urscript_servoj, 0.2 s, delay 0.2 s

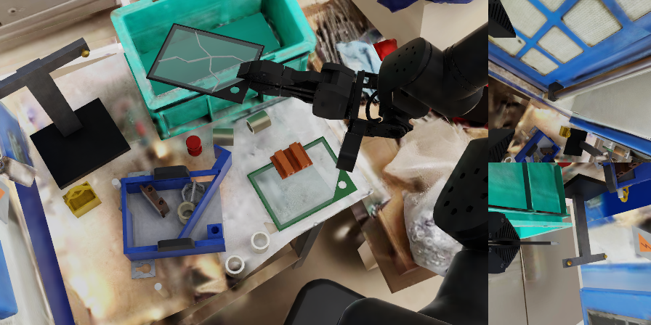R joints -33 -103 92 -122 8 6 -55, 397 -402 183, 97 22 -5, 7 -11 99, 4. L joints 136 39 -171 -117 -164 69 47, 265 227 540, 56 -11 -82, -18 -98 1, 108. Camera 178 19 1032, 16 -31 -94, -88 -47 0
servoj([-0.5699, -1.8002, 1.6005, -2.1337, 0.1417, 0.1127, -0.9640]) # right
rq_move(245) # right
servoj([2.3657, 0.6755, -2.9780, -2.0503, -2.8641, 1.2031, 0.8125]) # left
rq_move(0) # left

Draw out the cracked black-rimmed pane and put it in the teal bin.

servoj([-0.6635, -1.8905, 1.4831, -2.3349, -0.1200, 0.2803, -0.7093]) # right
rq_move(255) # right
